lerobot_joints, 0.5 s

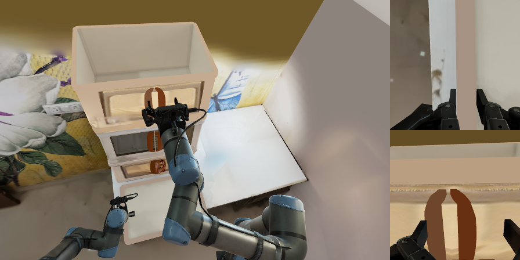R joints -17 -88 -72 -41 30 17, 499 -2 781, 97 19 -18, 19 -98 0, 88. L joints -103 -85 -153 -18 96 -23, 296 209 33, 26 4 -97, 17 -98 0, 26. Camera -12 3 1342, 56 -16 -81, -9 -99 13
{"right_j1.pos": -17.5, "right_j2.pos": -88.3, "right_j3.pos": -71.9, "right_j4.pos": -40.6, "right_j5.pos": 30.2, "right_j6.pos": 17.3, "right_grip.pos": 100, "left_j1.pos": -102.8, "left_j2.pos": -85.1, "left_j3.pos": -153.4, "left_j4.pos": -17.7, "left_j5.pos": 96.0, "left_j6.pos": -23.0, "left_grip.pos": 29}

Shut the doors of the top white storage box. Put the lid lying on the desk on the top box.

{"right_j1.pos": -27.8, "right_j2.pos": -71.8, "right_j3.pos": -100.6, "right_j4.pos": -24.1, "right_j5.pos": 45.6, "right_j6.pos": 11.5, "right_grip.pos": 66, "left_j1.pos": -116.4, "left_j2.pos": -94.4, "left_j3.pos": -143.4, "left_j4.pos": -20.2, "left_j5.pos": 99.1, "left_j6.pos": -36.4, "left_grip.pos": 0}
